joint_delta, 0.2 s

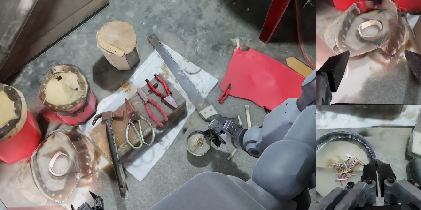R joints -15 23 -100 95 72 22 21, 268 -330 66, 53 22 -82, 39 -92 0, 4. L joints 87 -41 16 -118 -43 -5 -55, 309 212 197, 79 7 -60, 9 -100 0, 74. Camera 88 35 1452, 27 -19 -95, -57 -82 0

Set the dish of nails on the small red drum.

R502485510519490488500496 L500500500500500500500501
